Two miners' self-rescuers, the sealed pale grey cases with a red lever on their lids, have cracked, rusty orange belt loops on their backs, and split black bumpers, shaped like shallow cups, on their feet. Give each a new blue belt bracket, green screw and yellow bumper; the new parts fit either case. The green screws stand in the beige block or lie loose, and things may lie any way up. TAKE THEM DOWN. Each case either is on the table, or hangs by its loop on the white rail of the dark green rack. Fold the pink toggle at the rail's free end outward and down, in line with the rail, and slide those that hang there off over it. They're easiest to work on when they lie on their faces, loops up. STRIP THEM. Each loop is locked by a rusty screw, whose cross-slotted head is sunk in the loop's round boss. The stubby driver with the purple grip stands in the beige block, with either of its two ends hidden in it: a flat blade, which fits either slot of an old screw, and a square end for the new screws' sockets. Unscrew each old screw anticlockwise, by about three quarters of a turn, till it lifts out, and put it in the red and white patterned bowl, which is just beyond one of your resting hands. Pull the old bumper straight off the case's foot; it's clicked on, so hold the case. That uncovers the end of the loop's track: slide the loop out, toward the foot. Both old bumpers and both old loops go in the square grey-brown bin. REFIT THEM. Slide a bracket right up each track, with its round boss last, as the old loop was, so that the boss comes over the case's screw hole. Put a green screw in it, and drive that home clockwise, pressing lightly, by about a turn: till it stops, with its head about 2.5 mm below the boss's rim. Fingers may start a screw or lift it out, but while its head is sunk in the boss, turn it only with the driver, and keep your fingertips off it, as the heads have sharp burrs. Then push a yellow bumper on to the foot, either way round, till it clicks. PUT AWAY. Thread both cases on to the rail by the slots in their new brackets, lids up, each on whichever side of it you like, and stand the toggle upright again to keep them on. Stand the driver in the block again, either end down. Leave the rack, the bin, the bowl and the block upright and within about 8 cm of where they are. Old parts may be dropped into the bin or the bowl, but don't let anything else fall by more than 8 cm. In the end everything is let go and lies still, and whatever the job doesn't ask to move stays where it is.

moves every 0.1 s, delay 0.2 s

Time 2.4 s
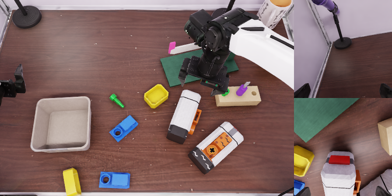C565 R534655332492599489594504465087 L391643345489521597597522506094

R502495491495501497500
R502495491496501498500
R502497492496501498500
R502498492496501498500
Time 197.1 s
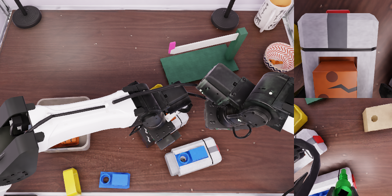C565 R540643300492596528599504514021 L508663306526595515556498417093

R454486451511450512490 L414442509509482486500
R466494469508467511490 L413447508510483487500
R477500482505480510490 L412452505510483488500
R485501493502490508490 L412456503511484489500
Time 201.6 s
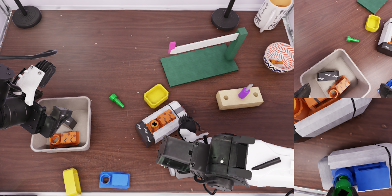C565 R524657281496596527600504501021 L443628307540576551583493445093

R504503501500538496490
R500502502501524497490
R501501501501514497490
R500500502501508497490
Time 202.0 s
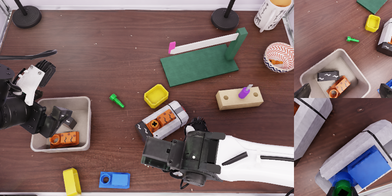C565 R524658282509596525592501461021 L443628307540576551583493445093

R500500502501505497490
R500500502501504498490
R499500502501503498490
R499500502501503498490
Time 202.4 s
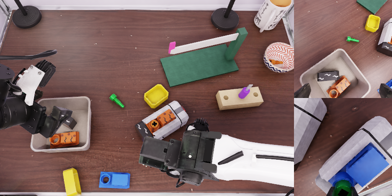C565 R524659282510596524590501457021 L443628307540576551583493445093

R499500502501502498490
hold
hold
hold
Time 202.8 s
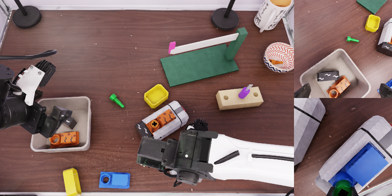C565 R524659282513596524589500455021 L443628307540576551583493445093

hold
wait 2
R500500502501500500514
R500500502501500500512
R500500501501500500511
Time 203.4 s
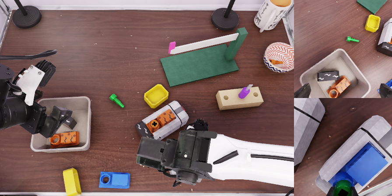C565 R524659282513596524589500455021 L443628307540576551583493445093

R502500499
R502500498
R502500497
R503500497
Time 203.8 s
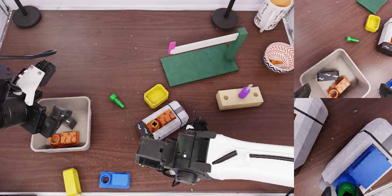C565 R523659283512596527589501455032 L443628307540576551583493445093

R504500497498500498500
R507495496498500497500
R510490495497500496500
R508479495496500497500
R505470495495500498500
R492469502489502504500
R482472506483504509500
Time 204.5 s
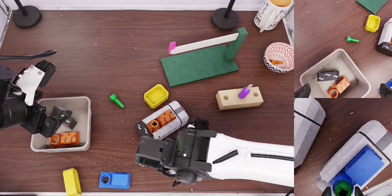C565 R524655283514596526589499455032 L443628307540576551583493445093

R469484525476509516500
R459497539471513520500
R458509545472513521500
R460511544475511521500
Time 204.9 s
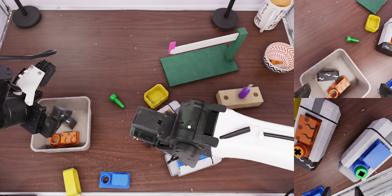C565 R515647292501599511583505445032 L443628307540576551583493445093

R470507530483506517500
R477502521490503513500
R486499508494500509500
R491498501496498506500
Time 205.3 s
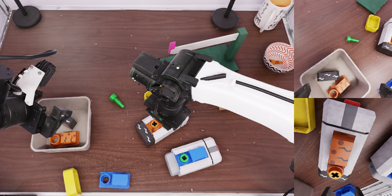C565 R507651306487599495573506432032 L443628307540576551583493445093

R493499498497498504500
R495499499497498503500
R495499499498498503500
R495499499498498503500
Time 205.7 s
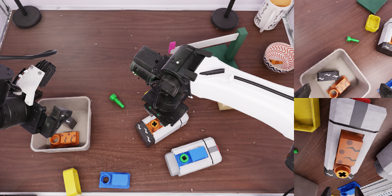C565 R506651306486599494573506432032 L443628307540576551583493445093

R497500499498498503500
hold
hold
hold
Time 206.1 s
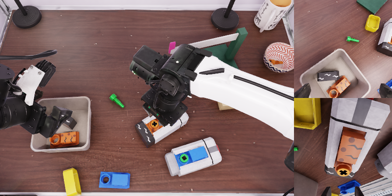C565 R505650306484598492574507433032 L443628307540576551583493445093

hold
hold
hold
hold
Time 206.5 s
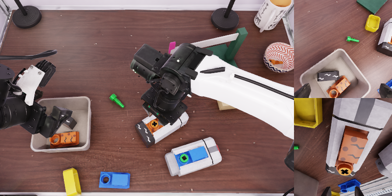C565 R504650306482598492574508433032 L443628307540576551583493445093

hold
R500504498500500498500
R499506496
R499511495498499497500
R497515494497499496500
R498515495497499496500
R498511496498499497500
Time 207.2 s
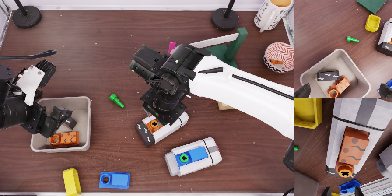C565 R504653306484598491574506433032 L443628307540576551583493445093

R497506497
R496503497500499499500
R496504496
R497506495499499498500
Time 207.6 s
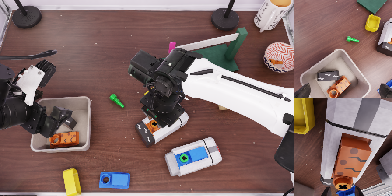C565 R505657306487598489574502433032 L443628307540576551583493445093

R496505495
R496502495
R495500496
R495498496
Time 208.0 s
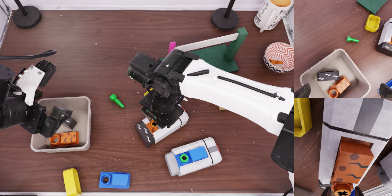C565 R505659306489599487574500433032 L443628307540576551583493445093

R495498496
R495498496
R495498496
R496497496
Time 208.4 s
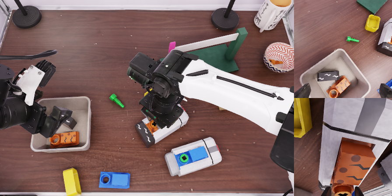C565 R504659306488599487575500433032 L443628307540576551583493445093

R497498498
hold
hold
hold
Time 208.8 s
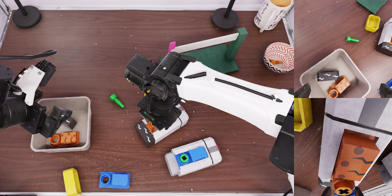C565 R503659305488598488576501435032 L443628307540576551583493445093

hold
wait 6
R501500500500500499468
R501500500500500499468
R501500500500500500480
